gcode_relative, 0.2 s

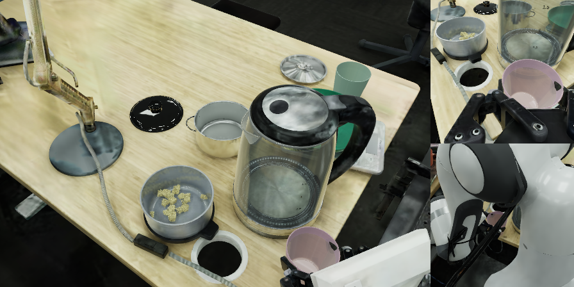R 268 254 70, 74 -44 -52, -51 -86 1, 72. Camera 217 539 587, 42 -53 -74, -79 -61 0

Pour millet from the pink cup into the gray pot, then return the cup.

G91 G1 X-0.4 Y-0.7 Z-4.0 A-0.4 B-0.1 C0.0 S31.8
